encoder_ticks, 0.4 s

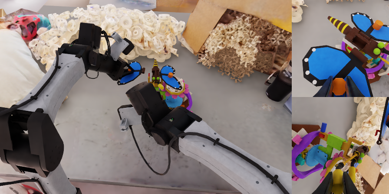R joints 50 82 71 -32 31 -78, 318 22 243, 80 15 -59, 51 35 79, 12. L joints -2 99 94 -44 36 26, 444 116 257, 50 -60 -62, -70 -71 12, 16. Camera -66 -12 752, 62 8 -78, 13 -99 0
2623,2986,2858,1683,2404,1161,12,2024,3180,3118,1542,2456,2343,16

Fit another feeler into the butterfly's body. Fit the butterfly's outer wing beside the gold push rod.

2611,3000,2869,1693,2395,1151,0,2024,3180,3118,1542,2456,2343,0
